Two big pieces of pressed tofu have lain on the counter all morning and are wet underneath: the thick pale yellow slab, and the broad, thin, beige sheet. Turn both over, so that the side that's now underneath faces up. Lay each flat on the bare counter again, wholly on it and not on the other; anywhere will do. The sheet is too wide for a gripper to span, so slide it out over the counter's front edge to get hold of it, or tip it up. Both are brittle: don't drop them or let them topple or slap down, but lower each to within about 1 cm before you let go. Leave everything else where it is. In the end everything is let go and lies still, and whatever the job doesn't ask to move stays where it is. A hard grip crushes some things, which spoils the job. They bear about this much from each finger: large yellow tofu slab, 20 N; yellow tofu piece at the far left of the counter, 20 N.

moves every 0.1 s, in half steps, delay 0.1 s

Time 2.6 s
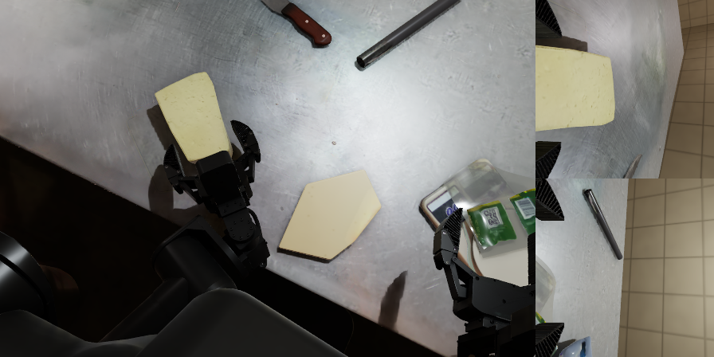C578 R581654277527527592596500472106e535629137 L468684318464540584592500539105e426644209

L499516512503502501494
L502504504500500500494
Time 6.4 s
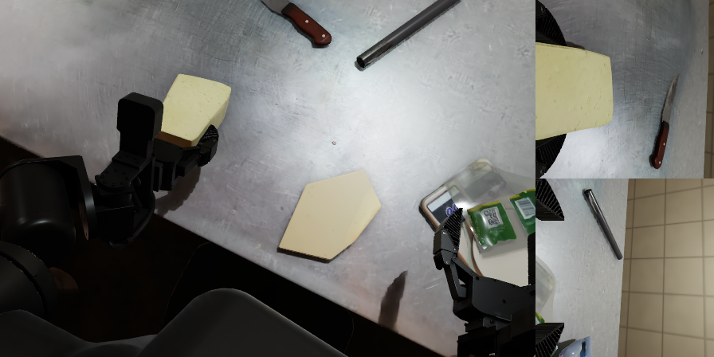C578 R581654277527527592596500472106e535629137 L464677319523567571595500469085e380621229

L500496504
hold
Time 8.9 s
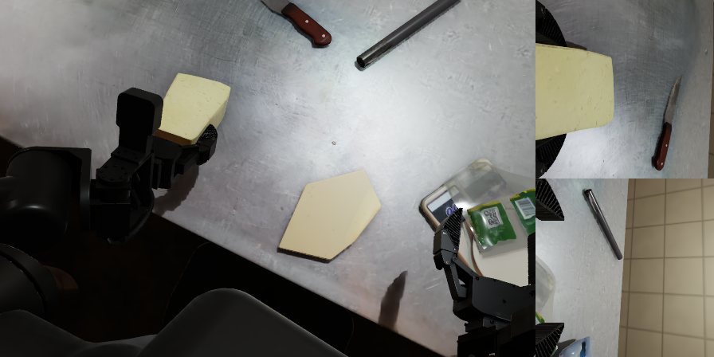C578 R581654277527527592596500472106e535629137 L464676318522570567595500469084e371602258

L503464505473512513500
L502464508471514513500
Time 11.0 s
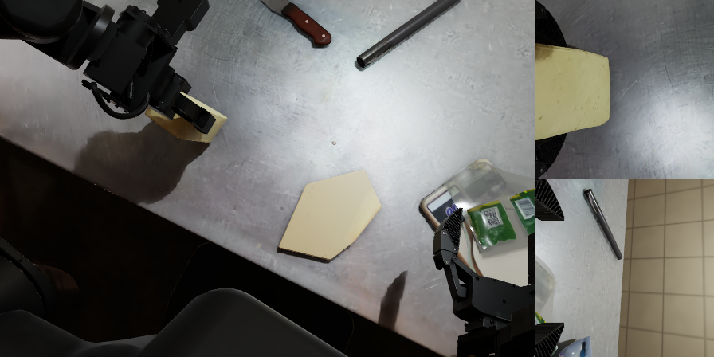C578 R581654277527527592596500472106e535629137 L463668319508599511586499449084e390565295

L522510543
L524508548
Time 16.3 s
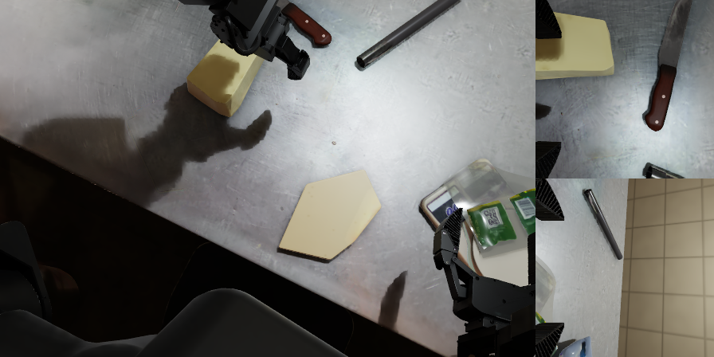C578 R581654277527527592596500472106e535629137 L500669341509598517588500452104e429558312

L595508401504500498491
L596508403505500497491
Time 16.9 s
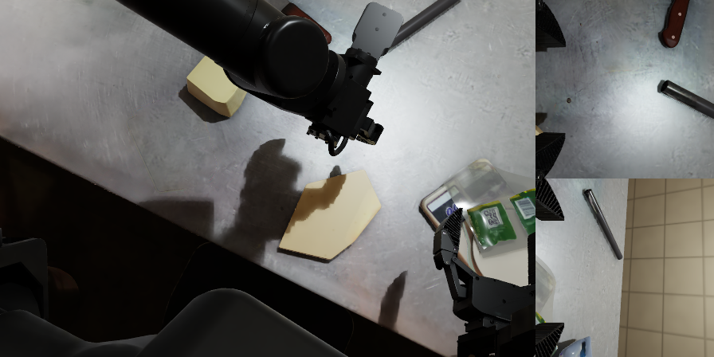C578 R581654277527527592596500472106e535629137 L529672314513596524589500454091e450565314

L572566423
L548558447e550584488
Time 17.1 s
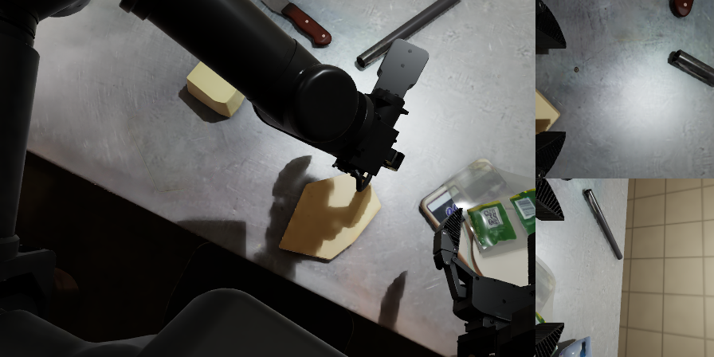C578 R581654277527527592596500472106e535629137 L537677305514596524589499454089e459571313

L533544463e524580491
L514526478
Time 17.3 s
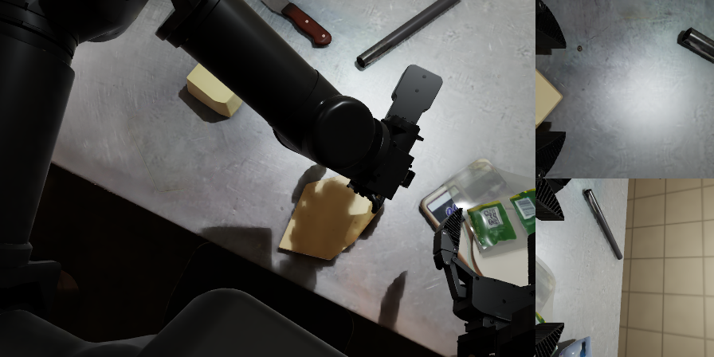C578 R581654277527527592596500472106e535629137 L542682301513596525588500453089e464577312

L506510489
hold
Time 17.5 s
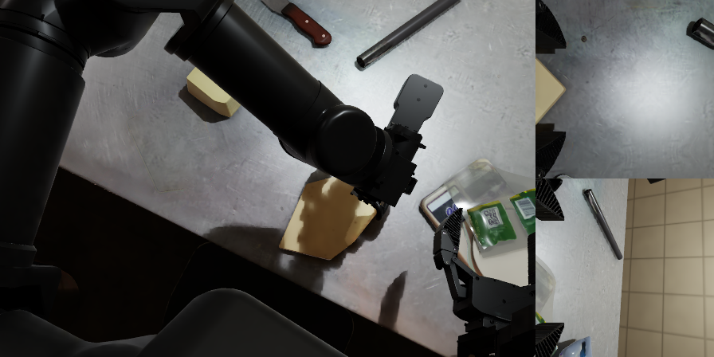C578 R581654277527527592596500472106e535629137 L543684299513596524588499453089e464581311

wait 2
L499516498
L499532498
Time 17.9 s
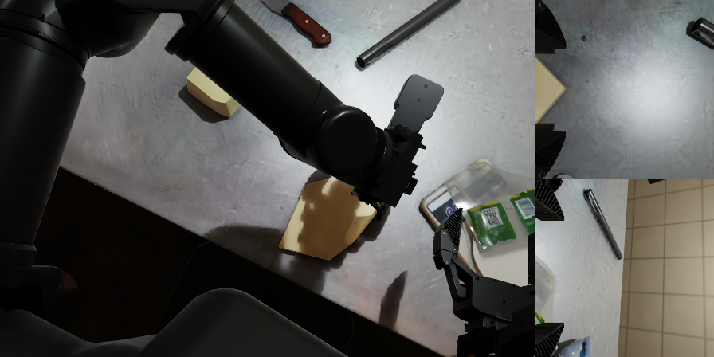C578 R581654277527527592596500472106e535629137 L543684299513596524588499453089e465582311

L495544494
L493548490e497550495
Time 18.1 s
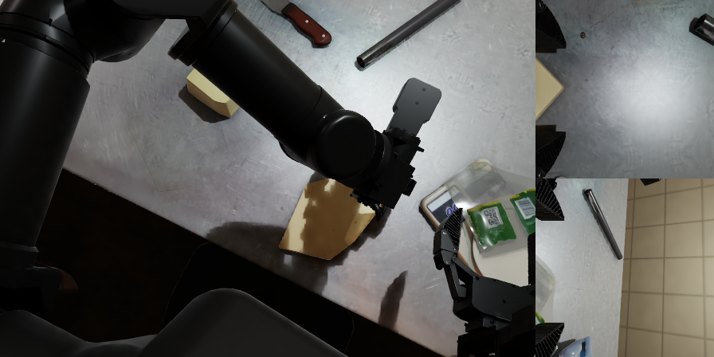C578 R581654277527527592596500472106e535629137 L543687299514596524589499453089e465584311

L488532479e489546496
L484516470
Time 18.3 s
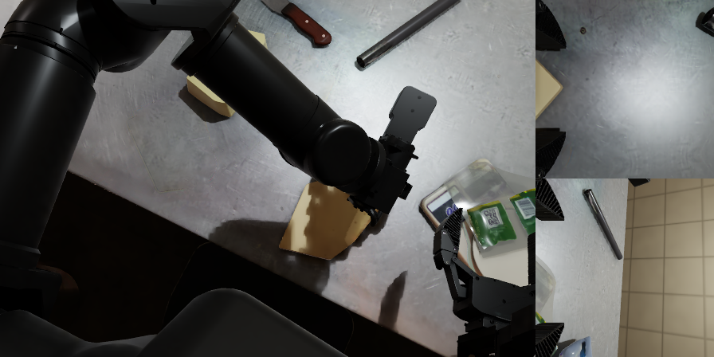C578 R581654277527527592596500472106e535629137 L543691298513596525588500453089e465588310

L484502465
L481502463
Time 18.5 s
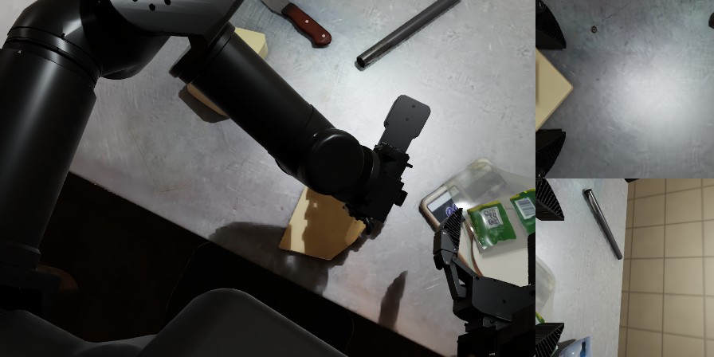C578 R581654277527527592596500472106e535629137 L541692295513596525589500454089e464590310

L475504450e488530497
L468504440e488536497
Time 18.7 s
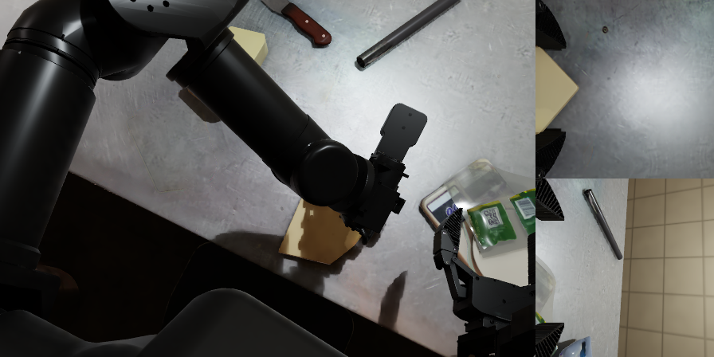C578 R581654277527527592596500472106e535629137 L540692292514596525589500454089e463592310

L466506430
L469504433
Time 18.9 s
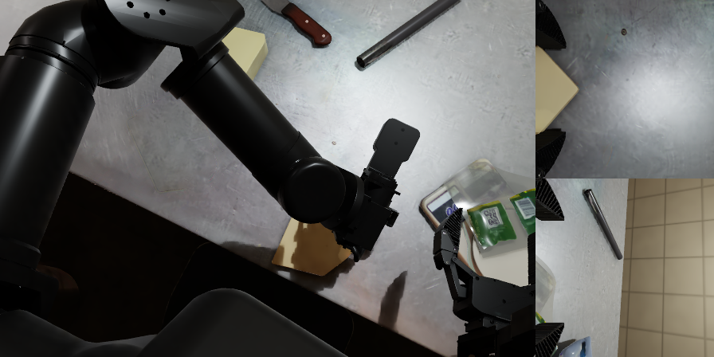C578 R581654277527527592596500472106e535629137 L537692286514596525589500454089e462595310

L467504434
L467504434
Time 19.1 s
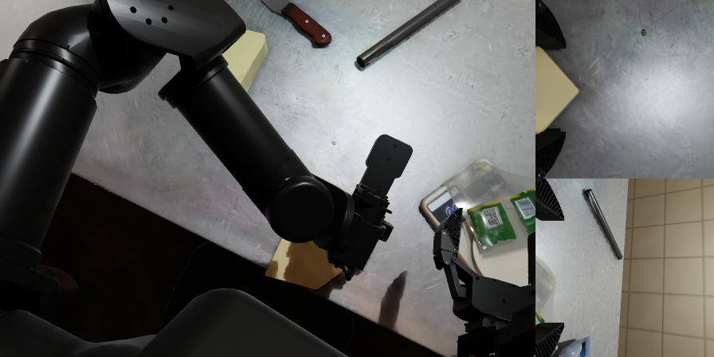C578 R581654277527527592596500472106e535629137 L534692280514596525589499454089e462597309

L470504439
L473504446
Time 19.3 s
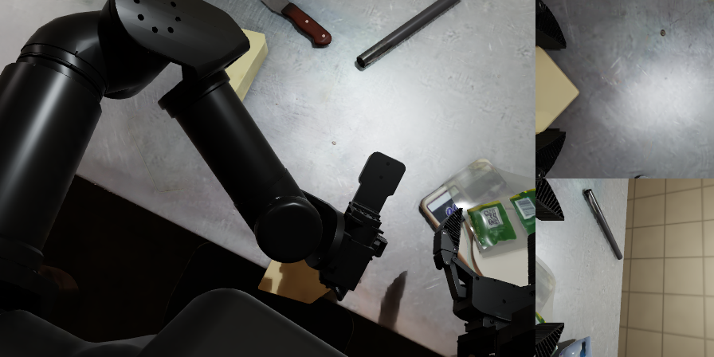C578 R581654277527527592596500472106e535629137 L531692274514596525589499454089e463599309

L482504466
L491504484
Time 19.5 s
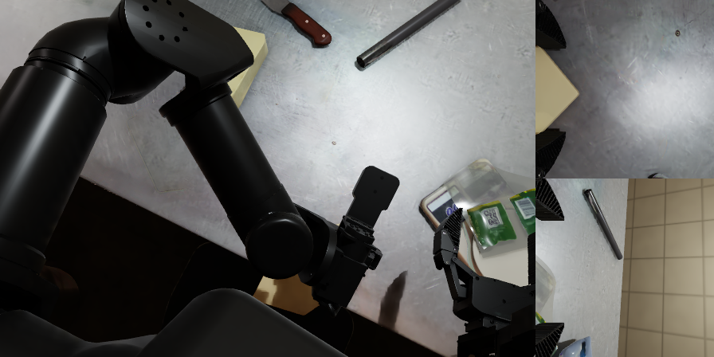C578 R581654277527527592596500472106e535629137 L530692270514596525589499454089e464600308

L495504498
L497504497
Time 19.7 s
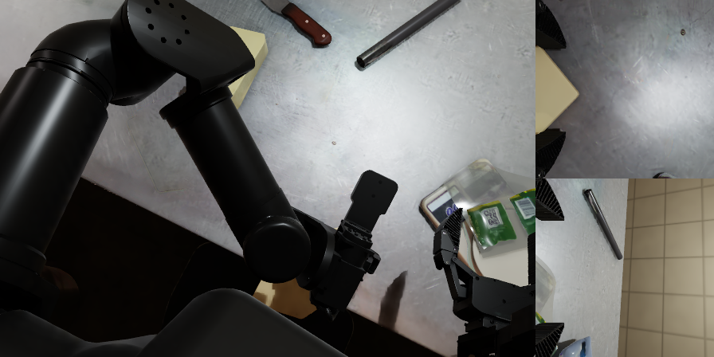C578 R581654277527527592596500472106e535629137 L529692269514596524589499454089e464600308

L497502497
L497502497
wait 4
L507490515
L514480531
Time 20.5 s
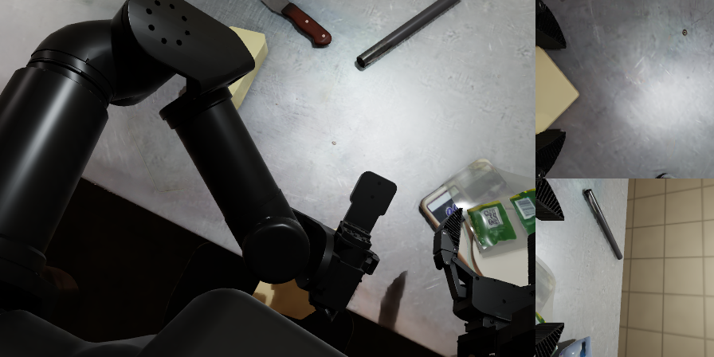C578 R581654277527527592596500472106e535629137 L528693269513596524588500453089e464600308

Re541490488 L511440548
Re552488485 L501404555
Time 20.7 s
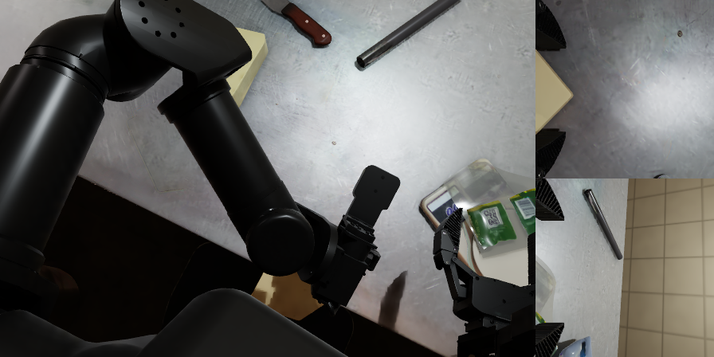C578 R582654277528527592596500471106e536628137 L529690271512597523588500453089e462597309

R476508482502496499495 L458414566
R459510464503498503495 L420440574e393414531
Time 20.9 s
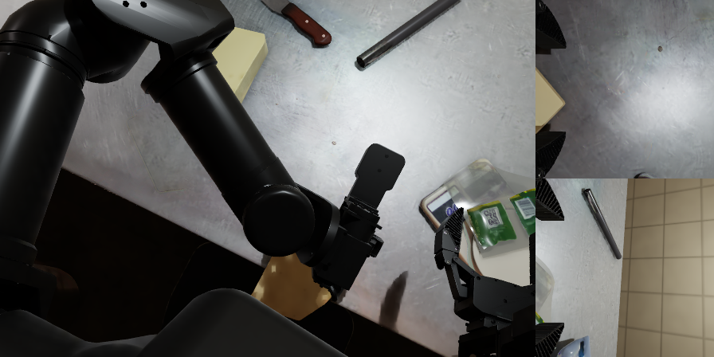C578 R581654277527526593596499472105e539627135 L527681277512596523588500453089e457591312

R434520438504496505489e501422440 L395458577e373414521
R416522422507494506491e504406437 L391456579
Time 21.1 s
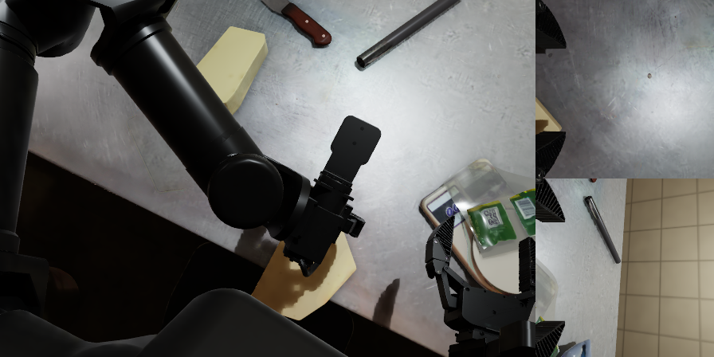C578 R576654273526524594596500473102e537622131 L517676284513596523588499453089e445584315

R403534408505494506485 L390458577
R404534406508496507489 L392458576
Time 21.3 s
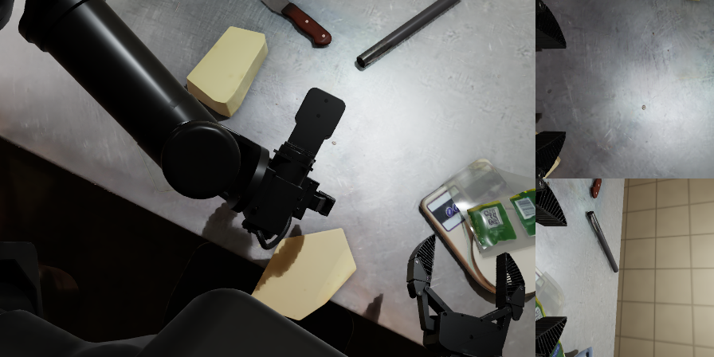C578 R567655265523520595597501476095e536613125 L506673291513596523588500453089e430576315

R406532405509496509485e502432471 L396458576
R405532403506496508489e513446476 L398458575
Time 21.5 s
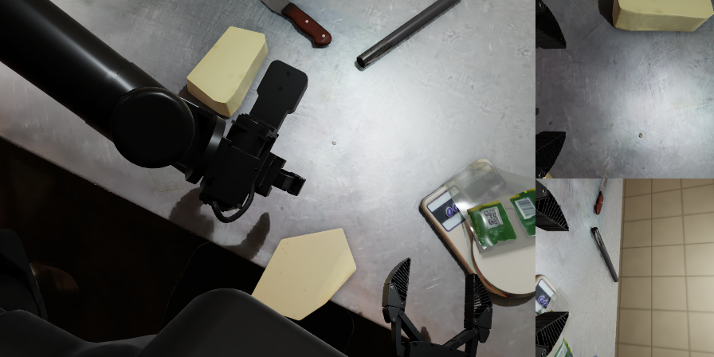C578 R557657257521516596598503478086e533606122 L495669298512597523588500453089e414572310

R406530405506494508485 L419466564
R409530403507496510489 L439472554
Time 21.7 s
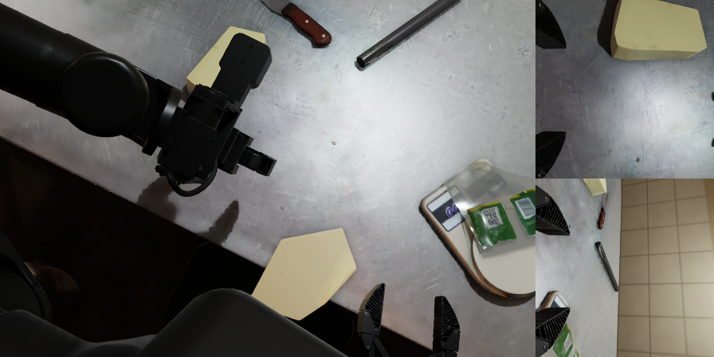C578 R547658248518513598598505482078e533601120 L484666304512597523588500453089e400570304

R417540411508498527485 L470484531
R420550418509496544490e531528505 L494492516
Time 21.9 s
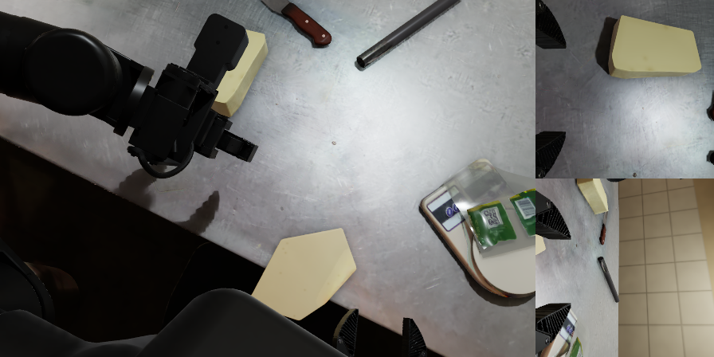C578 R537661239515510598598510484070e532600120 L479664308512596523588500453089e393570299

R438556443510496564489e564554515 L503496505
R456562461508496575493 L503496505
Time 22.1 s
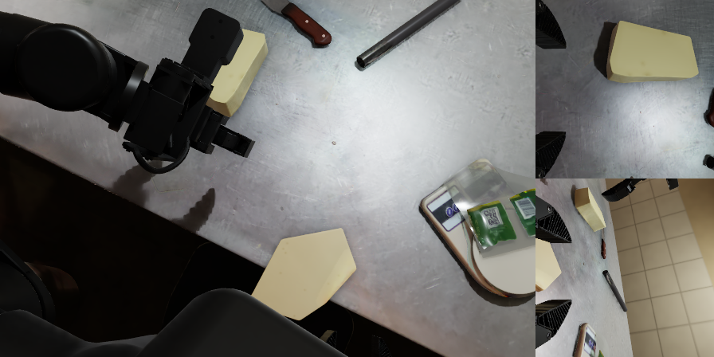C578 R528665232511508599595529487063e534603121 L478663309513596524588500453089e392571298

R469560481507494578493 L503496505
R477564489504494580500 L503496505
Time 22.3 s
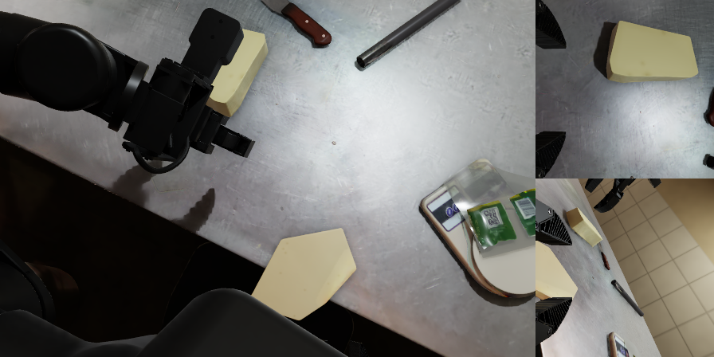C578 R524670230507506600583555490058e541609123 L478663309513596524588500453089e392571298

R484562494504494580495 L502498504
R485562496503494582500
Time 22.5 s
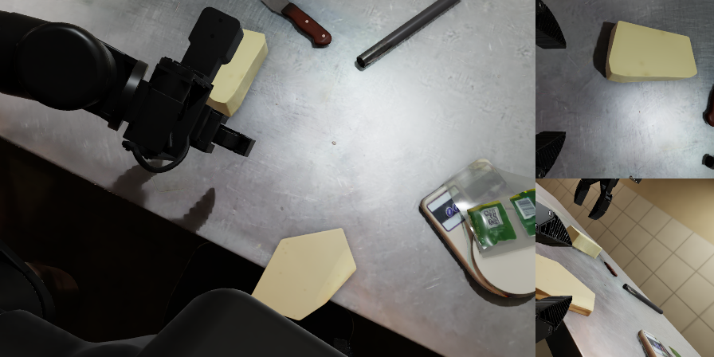C578 R521676229503504600564577494055e547615127 L479663309513596524588500453089e392570298

R489564496502494581500
R493562499502494576500
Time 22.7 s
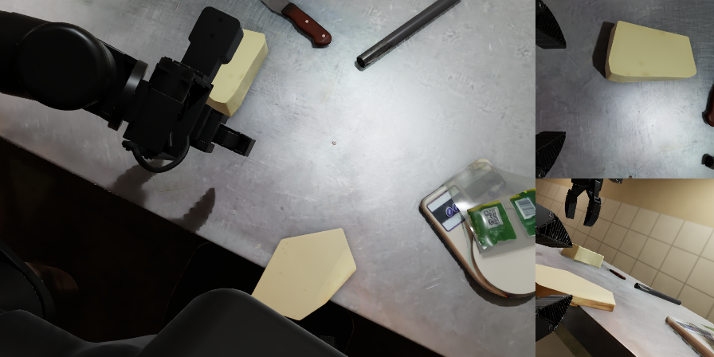C578 R518681229500502600539592498053e552619130 L479663309513596524588500453089e392570298

R501554497497496556500
R506548495496496539500
